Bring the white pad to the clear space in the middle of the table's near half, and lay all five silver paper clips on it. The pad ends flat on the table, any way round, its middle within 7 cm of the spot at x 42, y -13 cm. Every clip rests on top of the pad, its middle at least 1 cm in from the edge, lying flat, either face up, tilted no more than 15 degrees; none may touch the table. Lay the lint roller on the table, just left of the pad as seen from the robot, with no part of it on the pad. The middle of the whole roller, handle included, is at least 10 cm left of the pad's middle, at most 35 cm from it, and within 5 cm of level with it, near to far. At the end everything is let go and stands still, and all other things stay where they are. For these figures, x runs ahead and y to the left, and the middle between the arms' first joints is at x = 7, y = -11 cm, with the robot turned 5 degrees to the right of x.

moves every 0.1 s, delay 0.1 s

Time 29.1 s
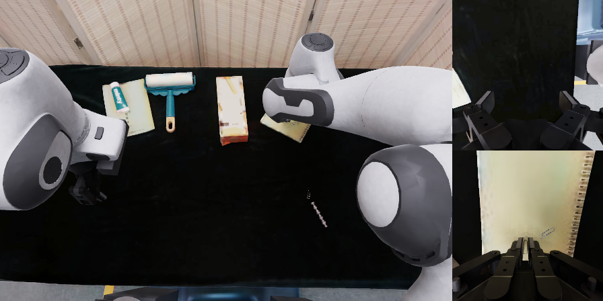C568 R550710360498600499589501454007e567579265 L440648290499600494494494400085e433559177

R504502514
R504502515
R504500515502500498493
R504498515502500498493
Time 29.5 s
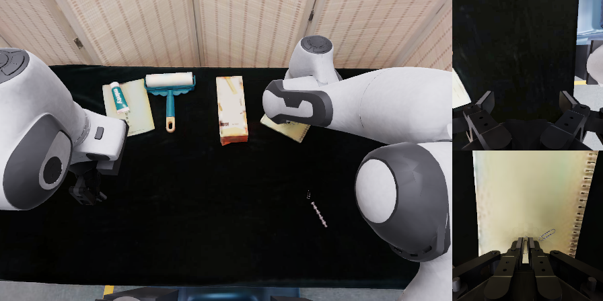C568 R550712360498600498589501454007e567580266 L440648290499600494494494400085e433559177

R504496515502500498493
R504494515502500497493
R504494515502500497493
R503495512
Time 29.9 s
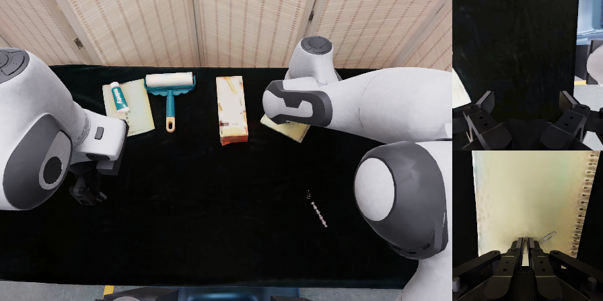C568 R550712361498600499589501454007e567581267 L440648290499600494494494400085e433559177

R502496509
R502497508
R502497508
R503497508
R503497508
R502497508
R502497508
R502497508
R502496508
R502496508
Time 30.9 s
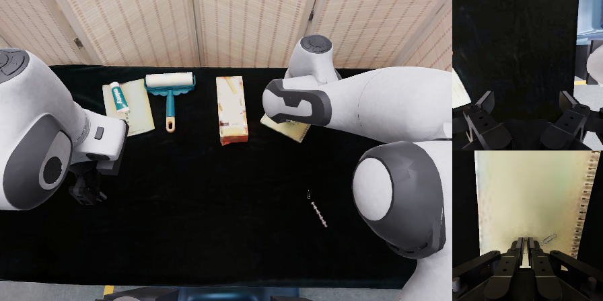C568 R551712362499600500589501455007e566581267 L440648290499600494494494400085e433559177

R502497507
R502498505
R502498504
R502498504
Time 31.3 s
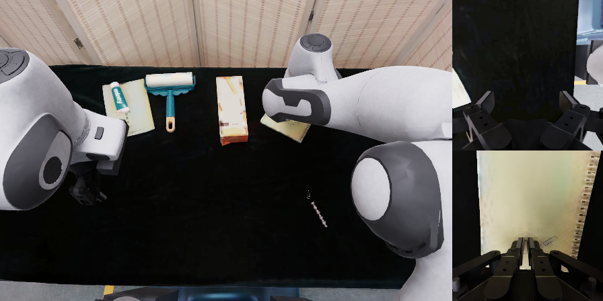C568 R551712362499600500589501455007e566581267 L440648290499600494494494400085e433559177

R501498504
R501498504
R501498504
R501498504
R501497505
R501498504
R501498502
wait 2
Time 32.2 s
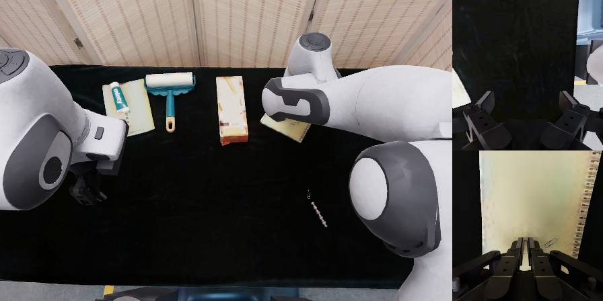C568 R551711363500600501589501455007e566581267 L440648290499600494494494400085e433559177

hold
R501499500499501500523
R501499500499501500523
R500499500499501500523
R500500500499501500512
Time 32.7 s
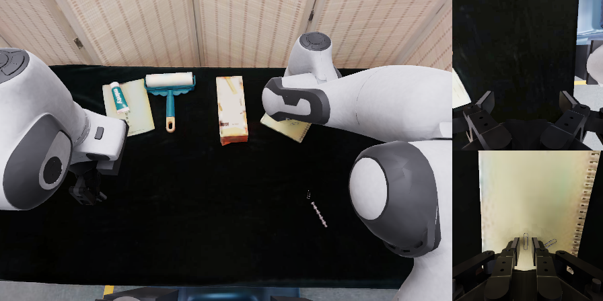C568 R551711364500600500589500455029e566581267 L440648290499600494494494400085e433559177

hold
hold
hold
hold
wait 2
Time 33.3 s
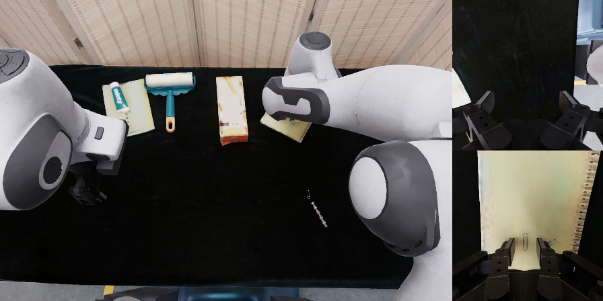C568 R551711364500600500589500455030e566582267 L440648290499600494494494400085e433559177

hold
R501490489500499500500
R503481479500497500500
R506479464500496500500
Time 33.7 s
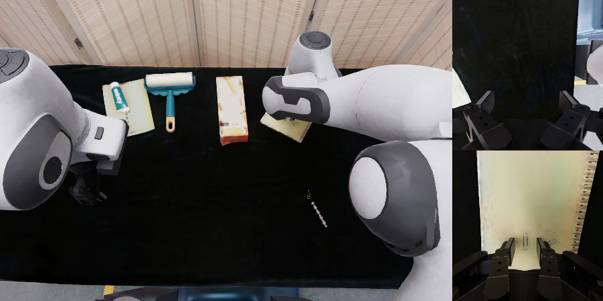C568 R551711363500600500589500455030e566580266 L440648290499600494494494400085e433559177

R509477450500495500500
R511478440500494501500
R510481446501494501500
R509485445502494502500
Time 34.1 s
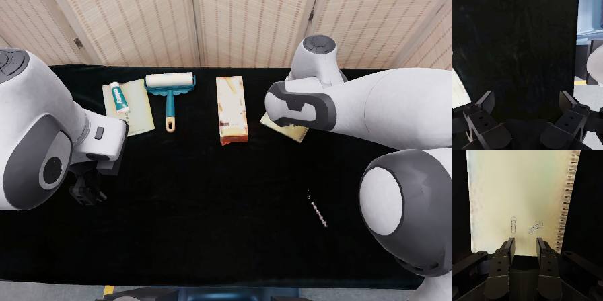C568 R554707353501600498590498457030e566574261 L440648290499600494494494400085e433559177

R509489444502494502500
R509491440502494502500
R507492448502494502500
R507493447502494502500
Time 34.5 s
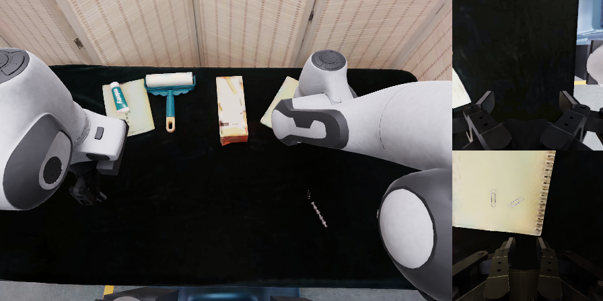C568 R557706341502600498592498461030e567568253 L440648290499600494494494400085e433559177

R507494446502494502500
R508495442502494502500
R507495449502496502500
R507496447503496502500
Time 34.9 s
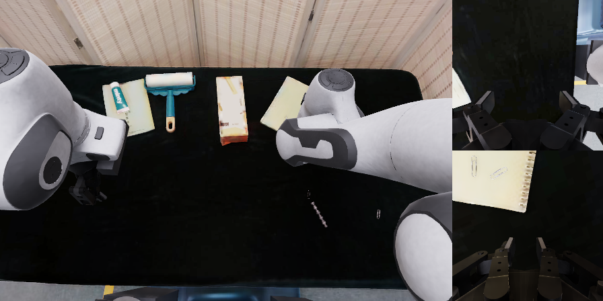C568 R559706329502600498594498465030e567563247 L440648290499600494494494400085e433559177

R508497446503495502500
R509499442503495502500
R508499449502495502500
R508501450502495502500
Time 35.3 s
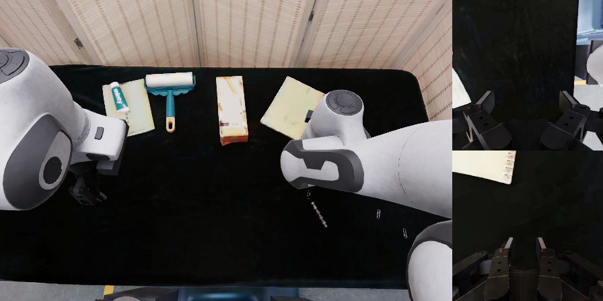C568 R561708317501600498595499468030e566560241 L440648290499600494494494400085e433559177

R508503454502495501500
R507504457503495501500
R507503462503496501500
R506505468503496501500
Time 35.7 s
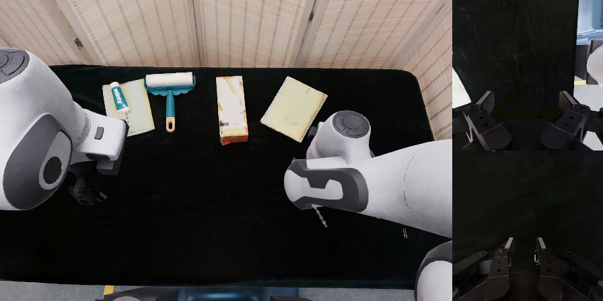C568 R562711307500600498596499472030e566559238 L440648290499600494494494400085e433559177

R506505474503496501500
R505505478502495500500
R506505481502495500500
R506504484502495500500
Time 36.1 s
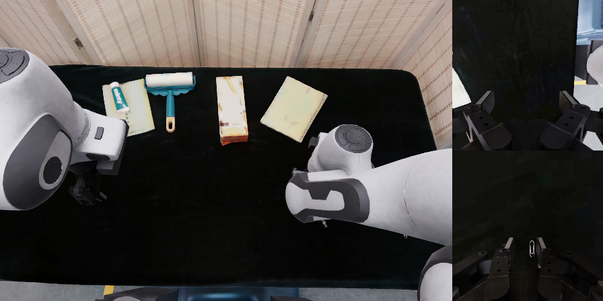C568 R563713302500600498597500474030e566558237 L440648290499600494494494400085e433559177

R506506487502496500500
R506508489502497500500
R505508490502498500500
R503509491
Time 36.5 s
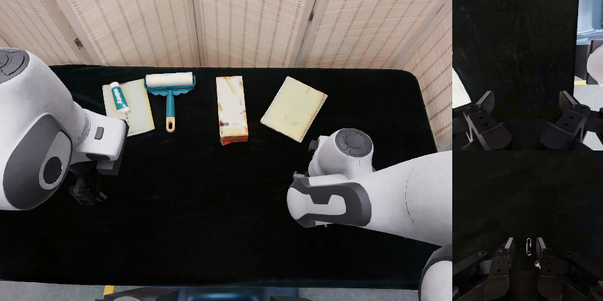C568 R564714301500600499597499476030e567559238 L440648290499600494494494400085e433559177

R501510491
R499508491
R499506492
R499504493
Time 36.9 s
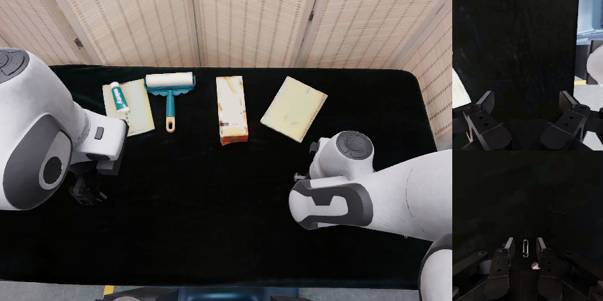C568 R564715301500600499597499477030e567559239 L440648290499600494494494400085e433559177

R499503493
R500503493
R500503493
R500503493
R499503493
R499503493
R499502493
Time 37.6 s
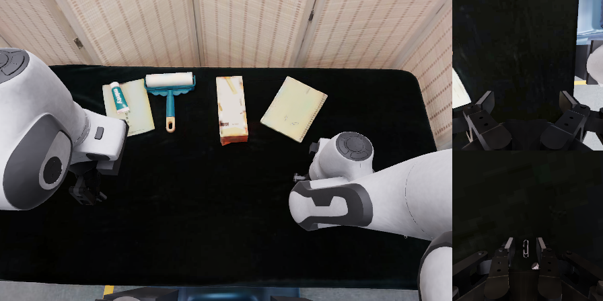C568 R564716301500600499597500477030e568559239 L440648290499600494494494400085e433559177

R499502493
R499502493
R499502493
R499502493501500500470
R499502493501500500470
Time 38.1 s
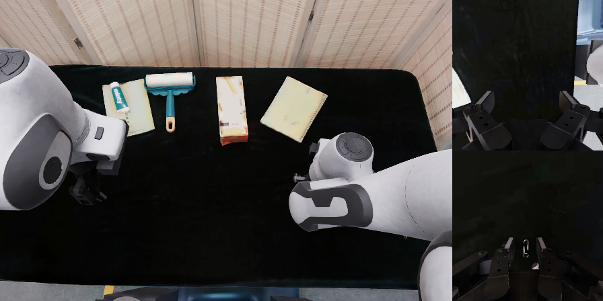C568 R564716301500600500597500477029e567559239 L440648290499600494494494400085e433559177

R500502493501500500471
R506502492500500500486
R506502491500500500493
R505502491499500501493
